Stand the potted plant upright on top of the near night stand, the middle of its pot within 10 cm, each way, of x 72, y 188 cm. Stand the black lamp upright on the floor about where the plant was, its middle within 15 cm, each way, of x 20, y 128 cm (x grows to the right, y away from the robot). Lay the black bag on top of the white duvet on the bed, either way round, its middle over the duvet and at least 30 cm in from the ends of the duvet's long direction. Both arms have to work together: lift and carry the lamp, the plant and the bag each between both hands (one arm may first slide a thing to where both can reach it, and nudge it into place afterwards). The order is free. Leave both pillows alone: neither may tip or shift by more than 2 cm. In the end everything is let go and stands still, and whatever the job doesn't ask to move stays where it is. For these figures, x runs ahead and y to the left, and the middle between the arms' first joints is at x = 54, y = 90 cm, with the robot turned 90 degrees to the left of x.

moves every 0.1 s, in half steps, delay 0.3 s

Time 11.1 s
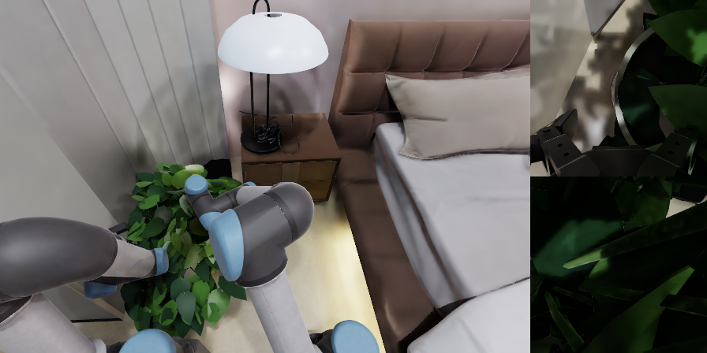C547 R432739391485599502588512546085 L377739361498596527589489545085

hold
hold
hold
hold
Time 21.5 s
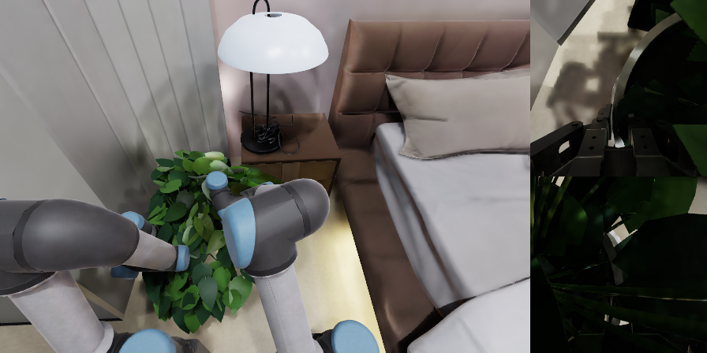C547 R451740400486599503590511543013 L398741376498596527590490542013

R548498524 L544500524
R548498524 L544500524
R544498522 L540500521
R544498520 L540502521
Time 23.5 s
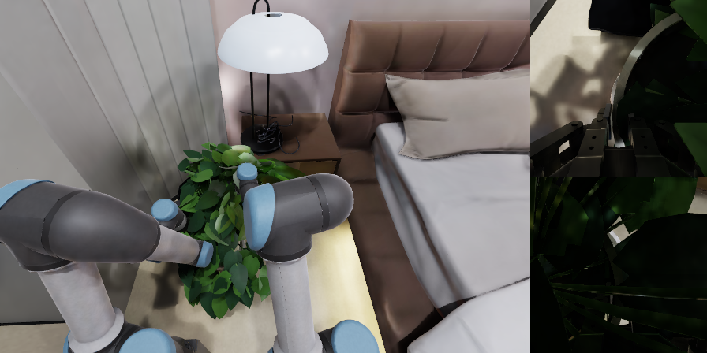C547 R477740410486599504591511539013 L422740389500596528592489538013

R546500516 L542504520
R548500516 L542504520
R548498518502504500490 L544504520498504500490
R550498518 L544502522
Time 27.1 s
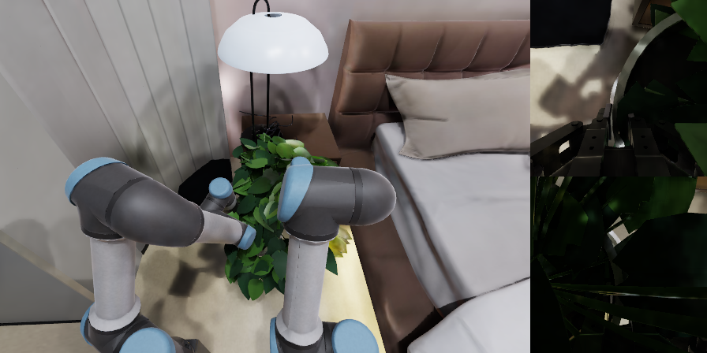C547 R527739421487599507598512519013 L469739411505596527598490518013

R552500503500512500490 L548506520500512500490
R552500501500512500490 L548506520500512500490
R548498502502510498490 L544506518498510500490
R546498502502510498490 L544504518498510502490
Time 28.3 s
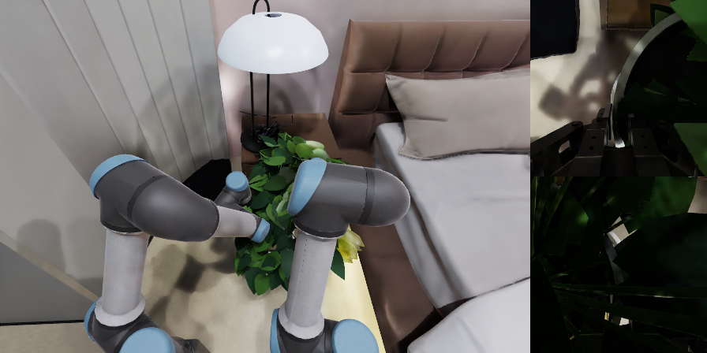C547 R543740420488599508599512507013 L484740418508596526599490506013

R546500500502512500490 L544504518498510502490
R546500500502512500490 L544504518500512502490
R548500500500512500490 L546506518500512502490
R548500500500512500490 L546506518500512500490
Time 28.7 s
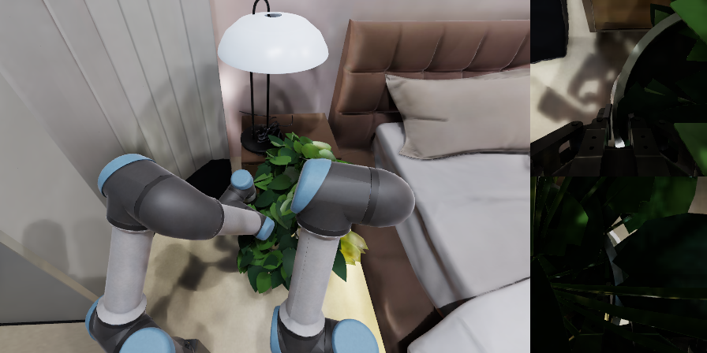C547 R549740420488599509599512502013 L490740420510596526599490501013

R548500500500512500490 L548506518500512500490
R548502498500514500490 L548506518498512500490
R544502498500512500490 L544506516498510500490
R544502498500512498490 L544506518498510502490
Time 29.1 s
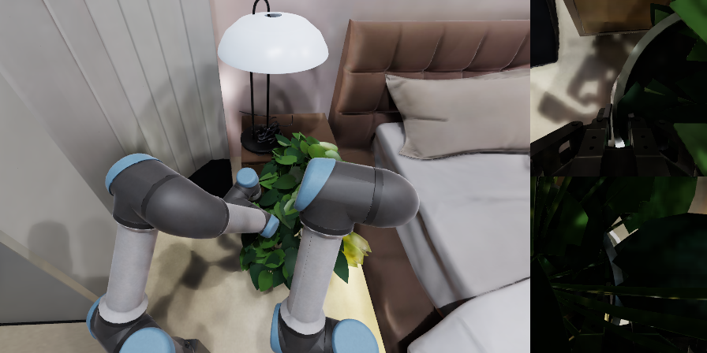C547 R554740420488599509599512497013 L496740422511596525599490496013

R544500498500512498490 L544506518500510502490
R546500498502512498490 L546506518500512502490
R546500498502512500490 L546504518500512500490
R546502498502512500490 L548504518500512500490
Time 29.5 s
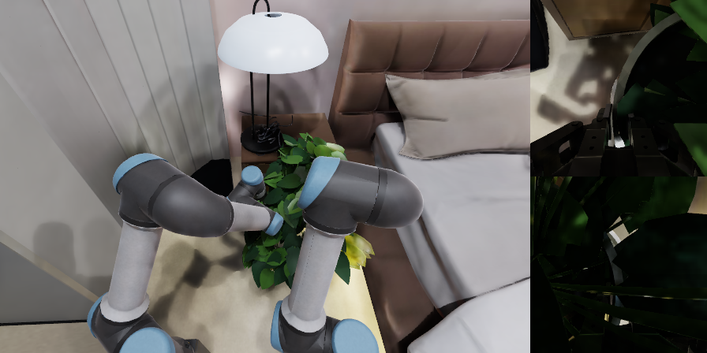C547 R559740419489599510599512493013 L501740425512596525599490492013

R548502498500512500490 L548504518500512500490
R548502498500514500490 L548506518498512500490
R544502498500512500490 L544506518498510502490
R542502498500512500490 L544506516498510502490
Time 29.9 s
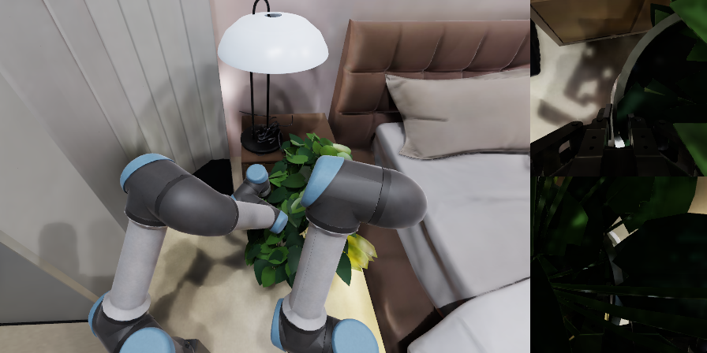C547 R564740418490599511599512488013 L506741427513596524599490487013

R542502498500512500490 L544506516500510502490
R544504498500512500490 L546508518500512502490
R544504498500512500490 L546508518500512500490
R544504498500512500490 L548508518500512500490
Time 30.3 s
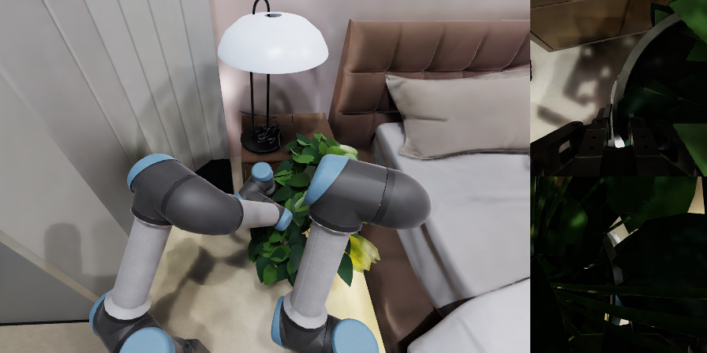C547 R569740418490599511598512484013 L511741429514596523598490484013

R544506498500512498490 L548508518500512500490
R544506498500512498490 L548508518498512502490
R540508499500512500490 L542508516498510502490
R540510499500512500490 L542510516498510502490
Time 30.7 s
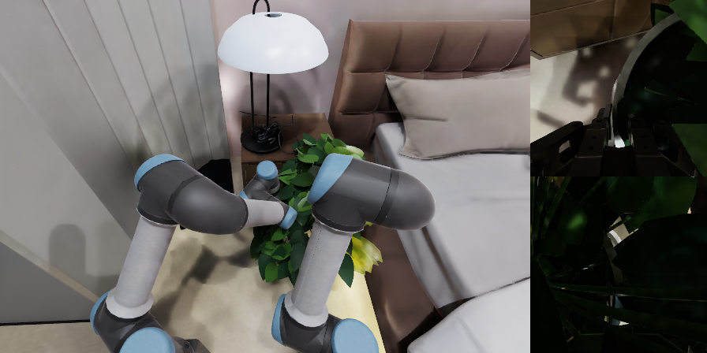C547 R574740418490599511597512480013 L517741431515596523597490478013

R540512499500512500490 L541510514498510502490
R542512498500512500490 L544512516500510500490
R542514498500512500490 L546514516500510500490
R542514498500512500490 L546514516500512500490
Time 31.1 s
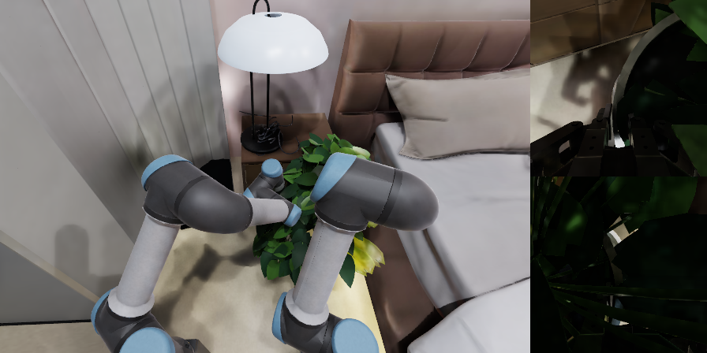C547 R578740417491599512596511476013 L522741433516596522596490475013

R542514498500512500490 L544514516500510502490
R534512499500510500490 L537512513498510502490
R530516499500508500490 L533516511498508502490
R526520500500508500490 L527520510498506502490
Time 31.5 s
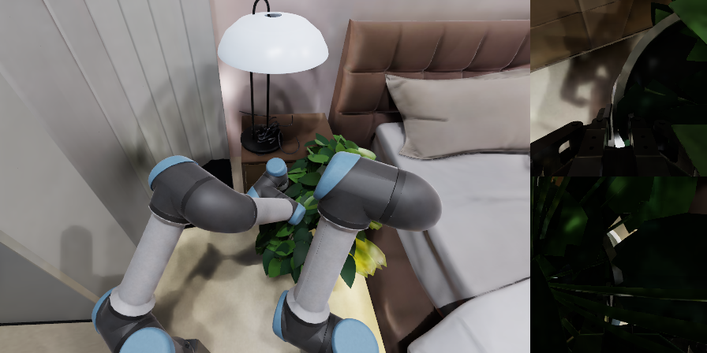C547 R583742417492599512595511471013 L527742435517596522595490470013

R524524500500506500490 L525522508500506500490
R522524500500506500490 L523524506
R520524500500506500490 L521524506500506500490
R520522500 L519522506
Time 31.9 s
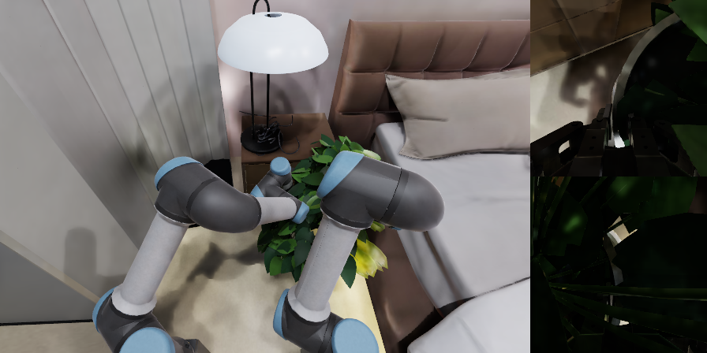C547 R586743417492599513594512468013 L531744437518596521594490467013

R516520501 L514520505
R512520501 L510520503
R508520501 L508520501
R506520501 L504520502
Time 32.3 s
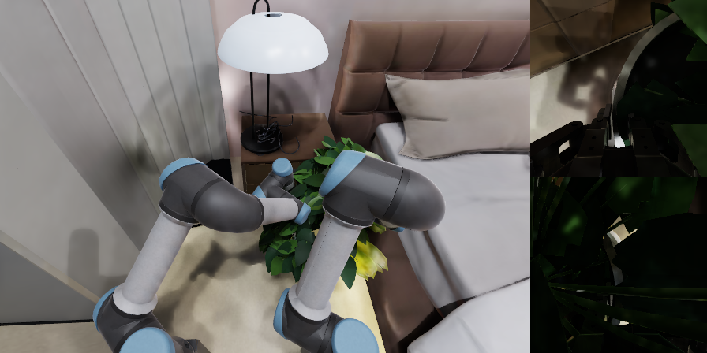C547 R588745416492599513594512467013 L533746437518596521593490465013

R506520501 L504520502
R504520502 L502518502
R504518500 L502518500
R504518500 L502516500
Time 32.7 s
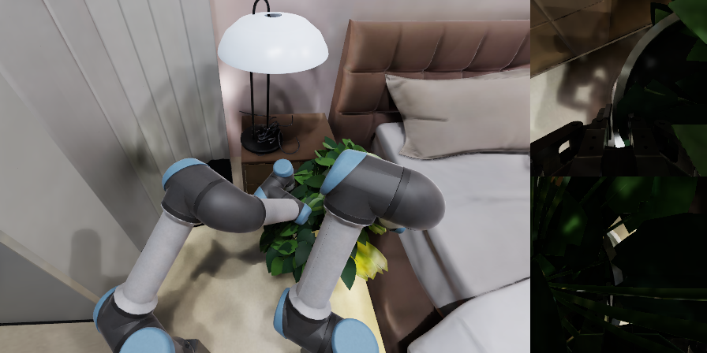C547 R589746416492599513593512466013 L534748438518596521593490465013

R504516500 L502514500
R504516500 L502514500
R504516500 L500514500
R504514502 L500514500
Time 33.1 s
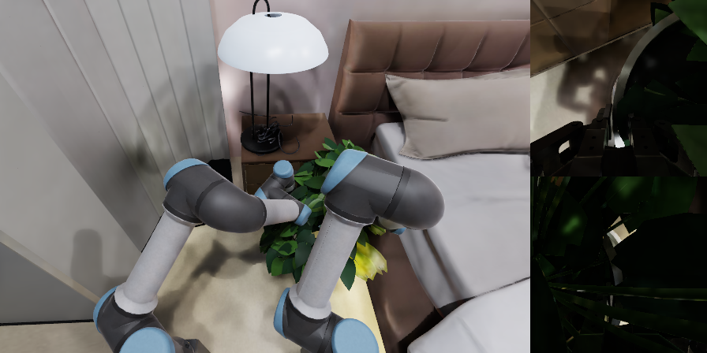C547 R589748416493599513593512466013 L534749438518596521593490465013

R502514502 L500512500
R502514502 L500512500
R502514502 L500512500
R502514500 L500512500
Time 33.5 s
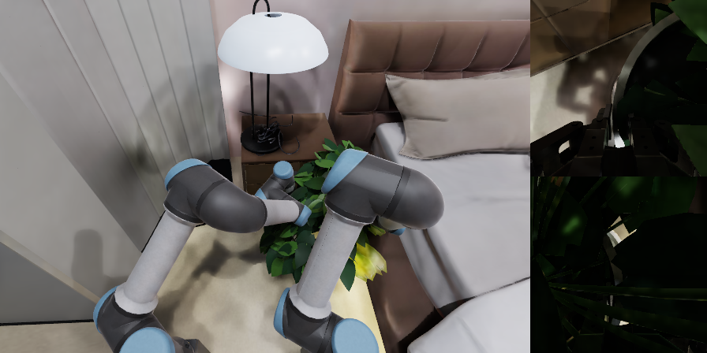C547 R589749416493599513593512466013 L534750438518596521593490465013

R502512500 L500512500
R502512500 L500512500
R502514500 L500512500
R502514500 L500512500
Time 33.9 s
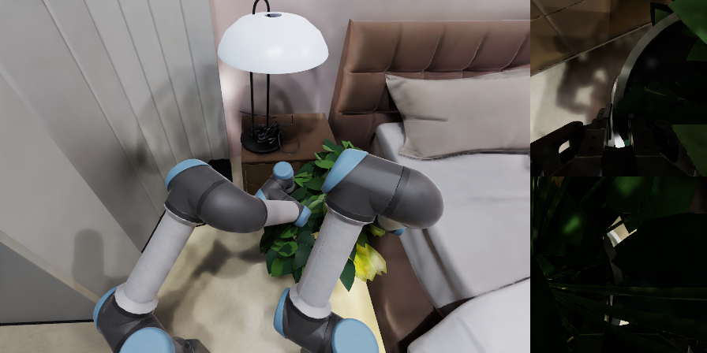C547 R589750416493599513593512466013 L534751438518596521593490465013

R502514502 L500512500
R502512502 L500510500
R502510502 L500508500
R502508502 L500506500
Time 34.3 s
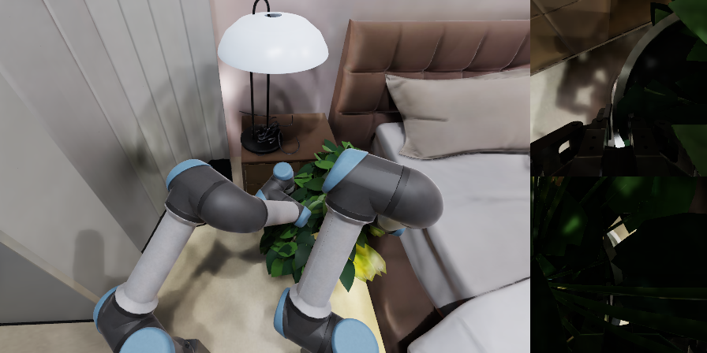C547 R589751416493599513593512466013 L534752438518596521593490465013

R502506502 L500506500
R504506502 L500506500
R504506502 L500506500
R502506502 L500506500
R502506502 L500504500
R502508502 L500506500
R502510502 L500508500
R502512502 L500510500
R502512502 L500512500
R502514502 L500514500
R502512500 L500512500
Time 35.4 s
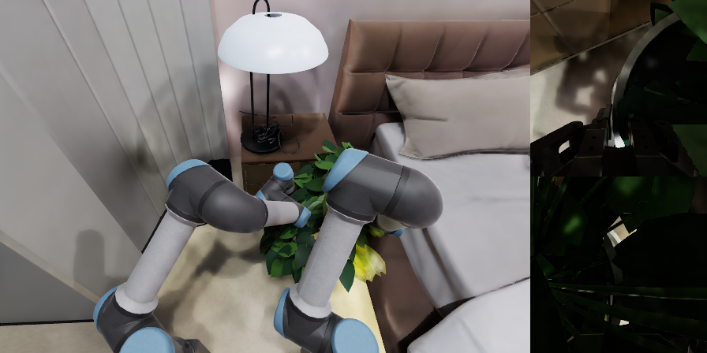C547 R589752416492599513593512466013 L534753438518596520593490465013

R502512500 L500512500
R502512500 L500512500
R500512498 L498512498
R500510498 L498512498
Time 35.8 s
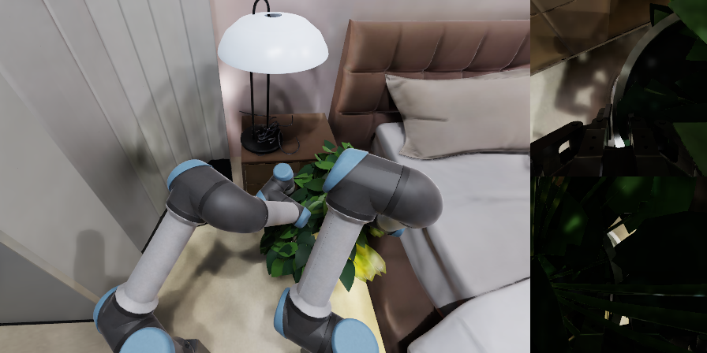C547 R589752417493599514593511466013 L535753438519596521593489465013

R500510498 L498512498
R500510498 L498512498
R500510498 L498512498
R500510496 L496512496
R498508496 L496512496
R497508494496502500529 L496512496498500502529
R497508494496502500529 L496512496498500502529
R497508494496502500529 L496512496498500502529
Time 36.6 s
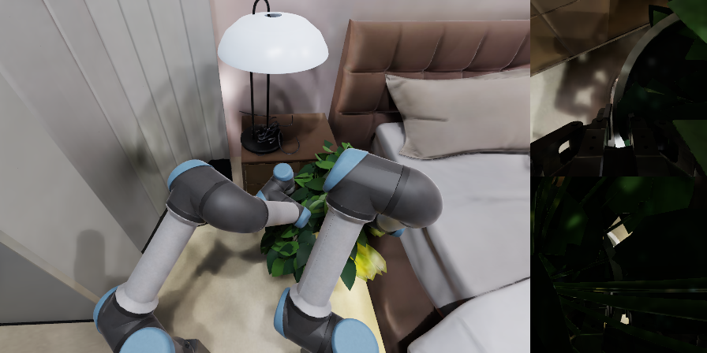C547 R590752417493599514593511466013 L535753438519596521593489465013

R497508494498502500529 L496512496498500502529
R498508496498500500520 L498512496498500502525
R498506496498500502505 L498512496498500502511
R496506498 L498510496
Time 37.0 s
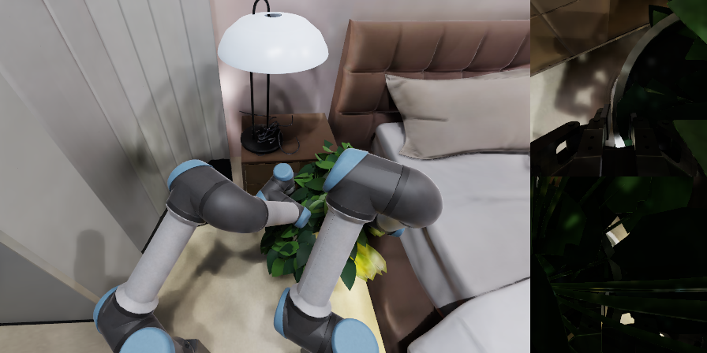C547 R590753417493599514593511465029 L535753438519596521593489465024

R496504498 L500508498
hold
hold
hold
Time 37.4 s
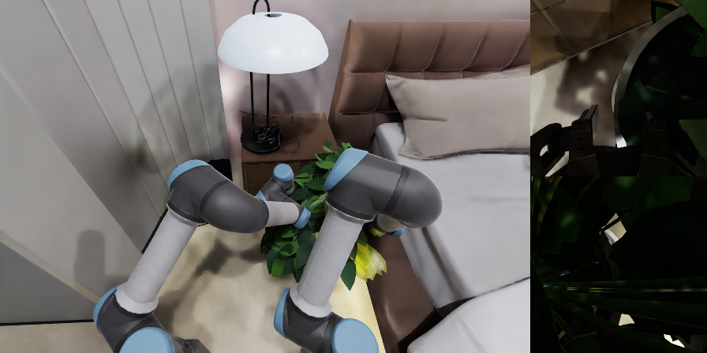C547 R590754416493599513593511465042 L534754438518596520593490465042

L502496502
L502496502
R504480500 L498480496
R504464496 L495464492
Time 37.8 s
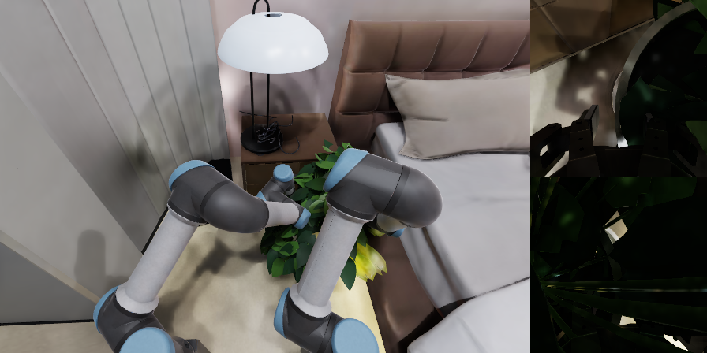C547 R589754416492599512593512465042 L534755438518596520593490465042

R505438492 L489438487500500500506
R507416489 L484416481500500500506
R507412487 L484412481500500500509
R507414487 L484414481500500500509
R505436490 L489436487500500500505
R503458492 L493456491
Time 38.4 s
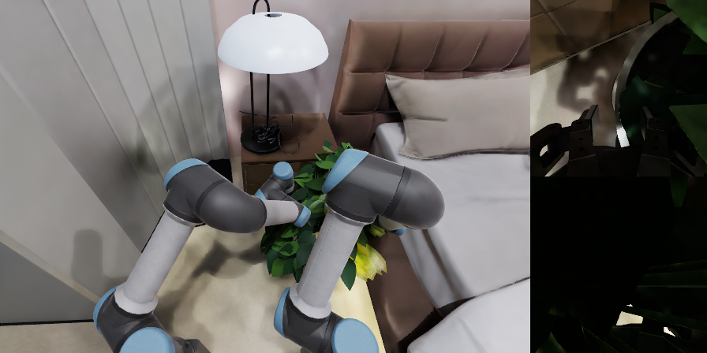C547 R590748416492599512593512465042 L533749436518596520593490465044

R502474496 L495472494
R502486498 L498482496
R502490498 L498488498
R502494500 L500492498
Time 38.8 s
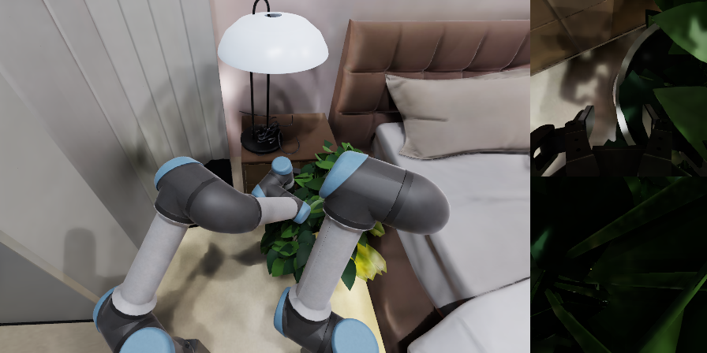C547 R590740415492599512593512465042 L532742435518596520593490465051

R502494500 L500494498
hold
hold
hold
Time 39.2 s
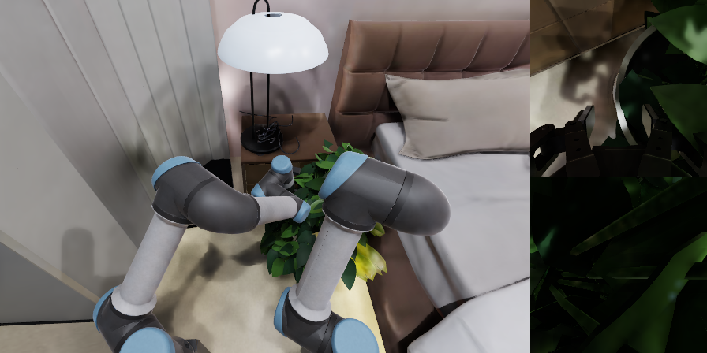C547 R590739415492599513593512465042 L531740435518596520593490465051

hold
hold
hold
hold
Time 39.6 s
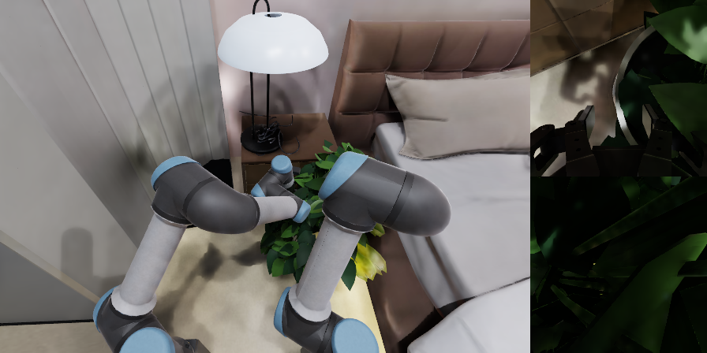C547 R591738415492599513593512465042 L531740434518596520593490465051

hold
L456502524502492502500
L346502574506468503500
L198502625513440509500
L217500613511444507500
L273498586508456505500
L204494584511442507500
L272494558508456505500
L200492558511442509500
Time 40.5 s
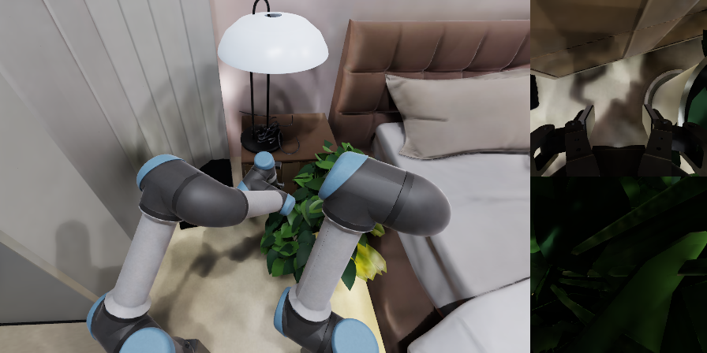C547 R591738415492599513593512465042 L503740447510596527599494484051

L267492540509456507500
L280492529507458507500
L347494517505472506500
L400494509504482504500
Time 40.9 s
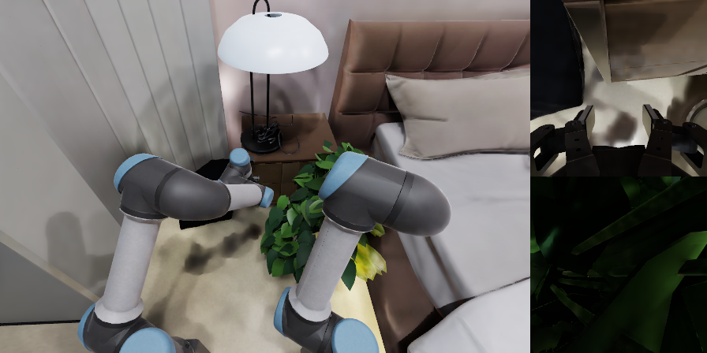C547 R591738415492599513593512465042 L477740454503595531600497501051

L442494505502490502500
L470496503502494500500
L484496501
L490496501
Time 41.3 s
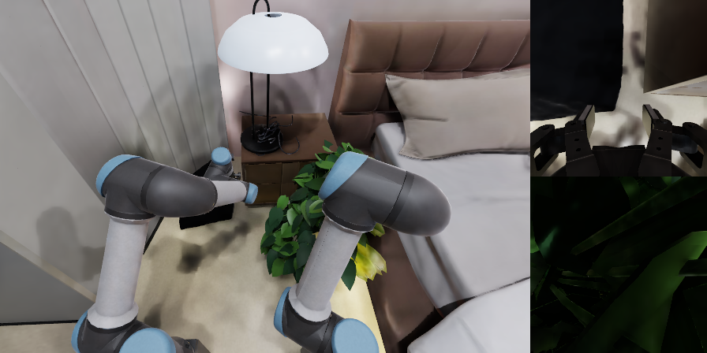C547 R591739415492599513593512465042 L455740457496594533599499515051

L494496501
L498496500
hold
hold
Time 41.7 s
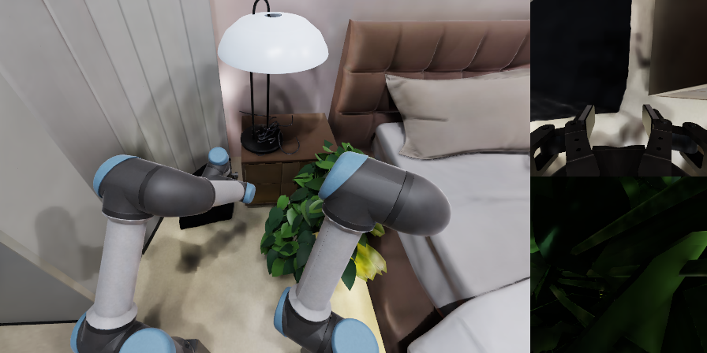C547 R591739415492599513593512465042 L453739457495594533599499517051

L488502519504492504500
L452506566515470511500
L404506625530442519500
L362506669542416524500
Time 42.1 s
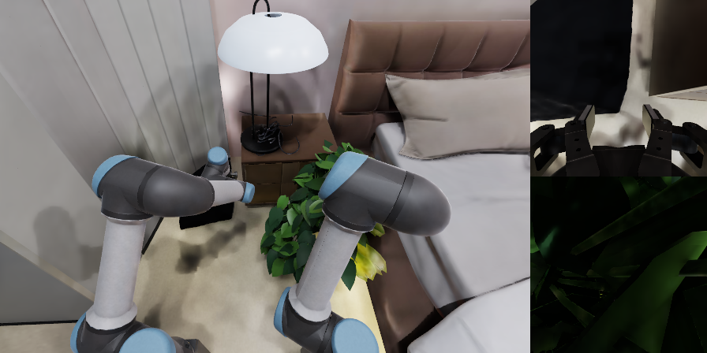C547 R591739415492599513593512465042 L453739457495594534599499517051

L341504680550406526500
L357502655548416522500
L397502607536440517500
L435504564523464510500
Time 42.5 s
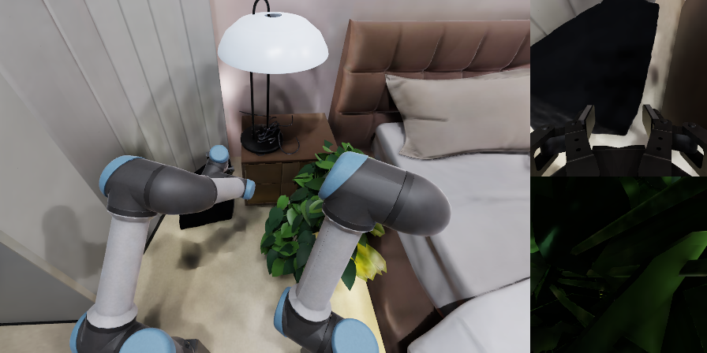C547 R591739415492599513593512465042 L441739472479588542591502541051

L467506533512480505500
L483508516506492503500
L493510507
L496510502
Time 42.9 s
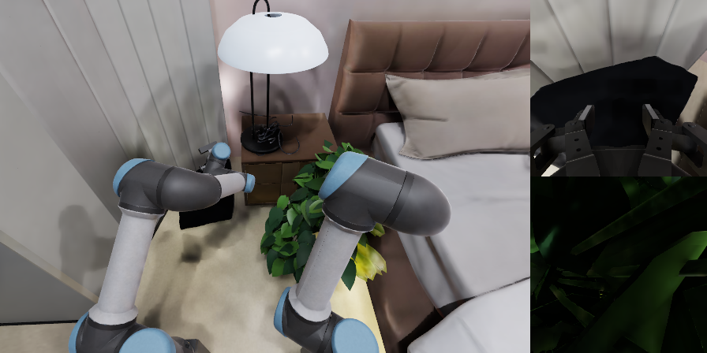C547 R591739415492599513593512465042 L429738485462580547578500562051

L500510500
L500508500
L502504500
hold
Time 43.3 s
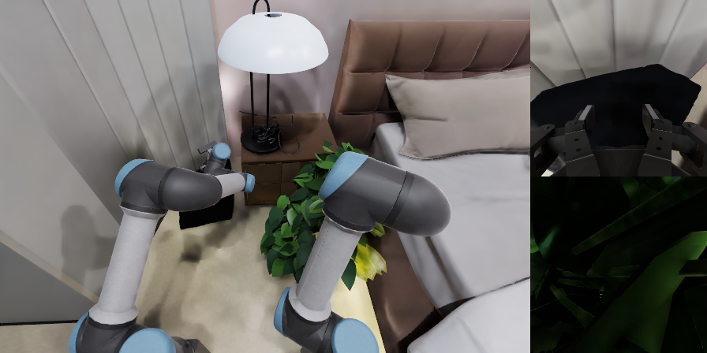C547 R591739415492599513593512465042 L428738486461579548577500563051

hold
hold
hold
R500500500500500500494 L495504506498500500492
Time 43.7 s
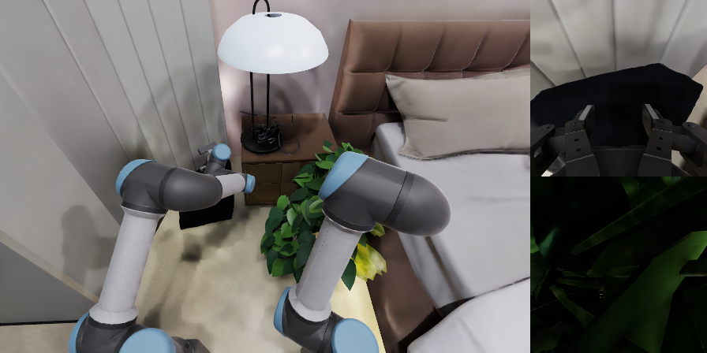C547 R591739415492599513593512465042 L428739486461579548577500563051

R500500500500500500494 L487508515500502500492
R500500500500500500494 L480512524500502500492
L476516526
R500500500500500500486 L473518530500502500482
R500500500500500500487 L471518531500504500485
R500500500500500500487 L469520533502504500485
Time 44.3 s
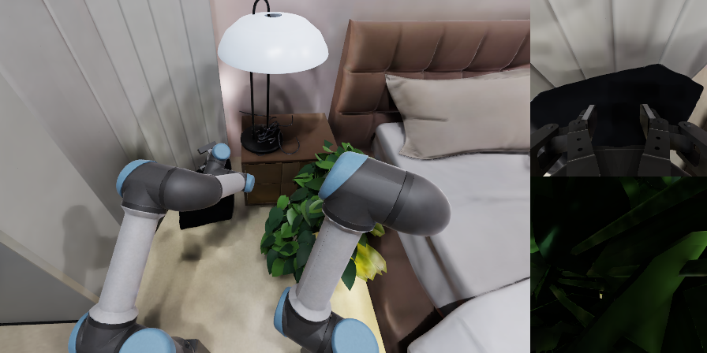C547 R591739415492599513593512465036 L427740487461579548578500563043

L469520535502504500485
L467520535502504500493
L467520535
L469520535
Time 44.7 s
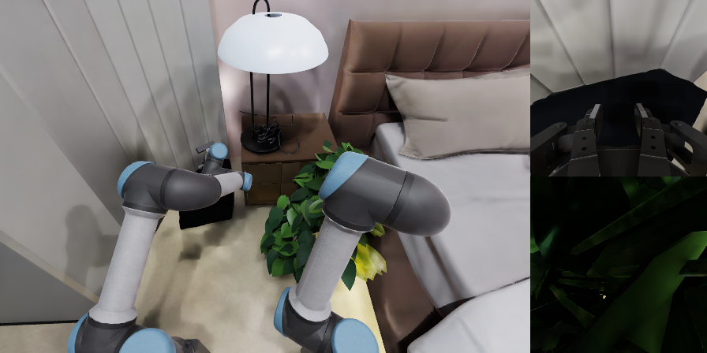C547 R591739415492599513593512465023 L424742491462579549579500561028

R500500500500500500486 L469520535500502502483
R500500500500500500486 L469520535502504502483
R500500500500500500486 L467522533500504502483
L467522533
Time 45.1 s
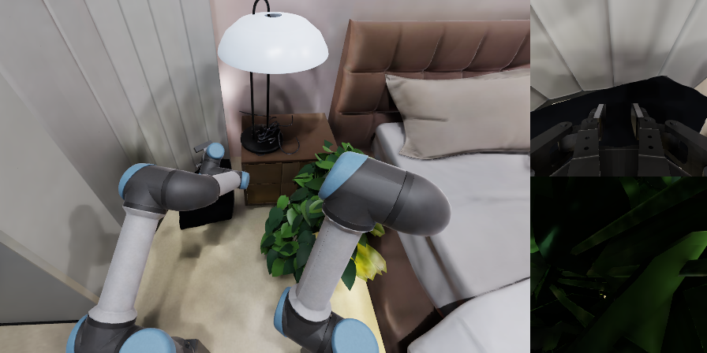C547 R591739415492599513593512465023 L421744495462578550580500560028

L467522533502504500492
L467522535
L467522535
L467522535502504502500
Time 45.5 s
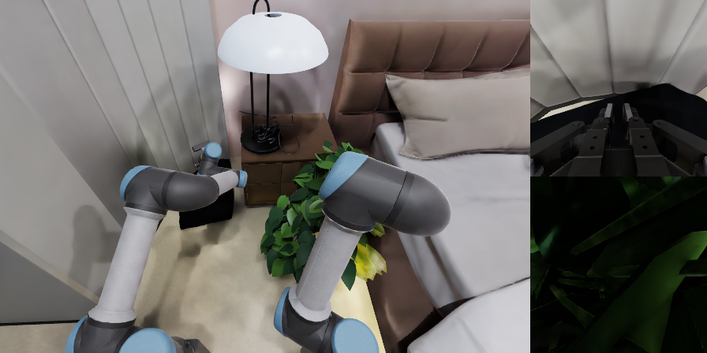C547 R591739415492599513593512465009 L417747499463578550581500559011

R500500500500500500491 L469524533500504502489
R500500500500500500491 L469528531500504502489
R500500500500500500491 L471530531500502500489
L471532531
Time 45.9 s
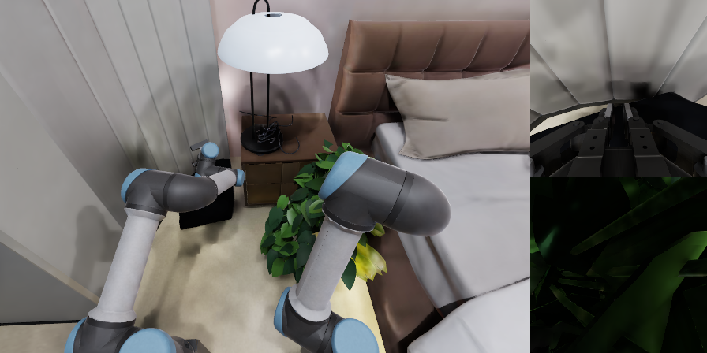C547 R591739415492599513593512465009 L413749504463577552582500558011

L472534529500502500495
L472534529
L472534529
L472534529
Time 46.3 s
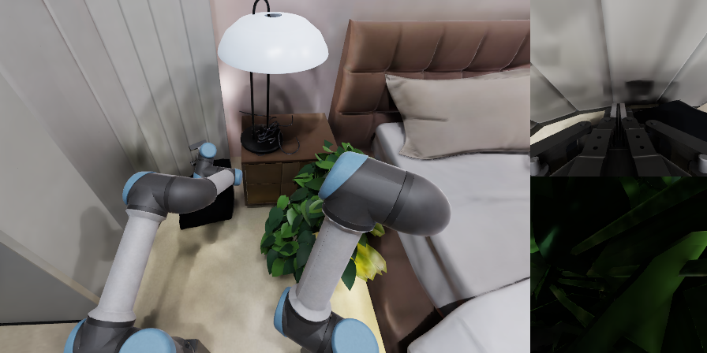C547 R591739415492599513593512465001 L410753508464577552582500557001

L480538520
L487542509
L492546503
L498548496
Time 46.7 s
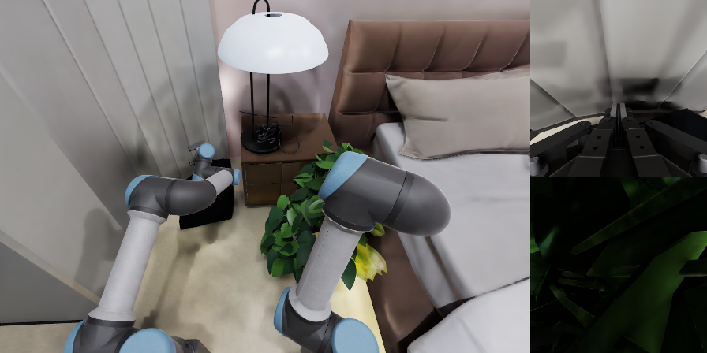C547 R591739415492599513593512465001 L408756511464577552583500556001

L499550494
L499540494
L503528484
L506516475502498500499
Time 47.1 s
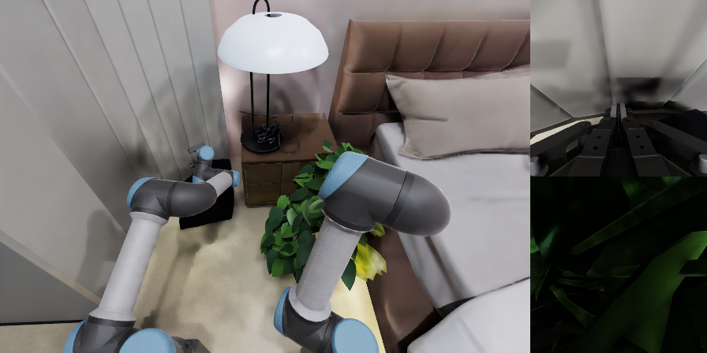C547 R591739415492599513593512465001 L407762511464577552583501556001

L509510465
L510506457
L512504453500496500499
L514502451
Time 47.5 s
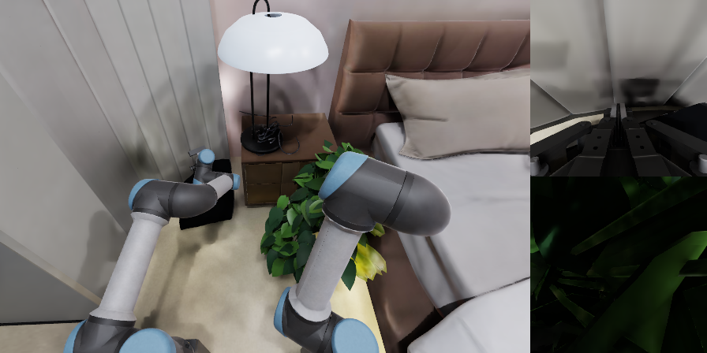C547 R591739415492599513593512465001 L407765510464577552583500556001

L514500449
L516500448500496500499
L516500448
L516500448500496500499
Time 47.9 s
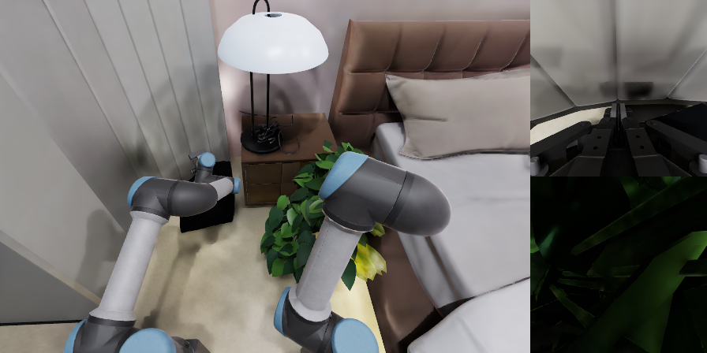C547 R591739415492599513593512465001 L408765504463577552582500557001

L514500449
L514500449500496500499
L514500449
L514498449500496500499
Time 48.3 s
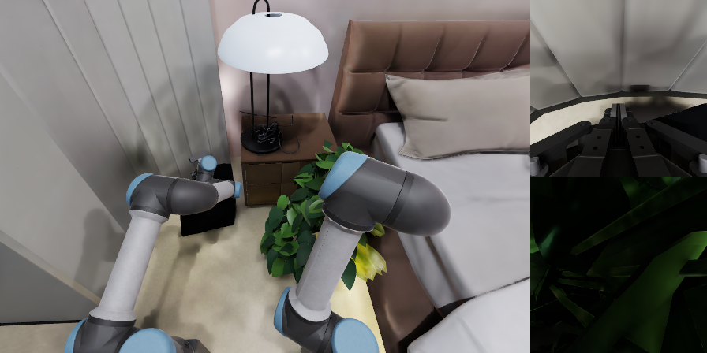C547 R591739415492599513593512465001 L410765499463577552581500558001

L516498448
L516498448498496500499
L516498448498494500499
L516498448
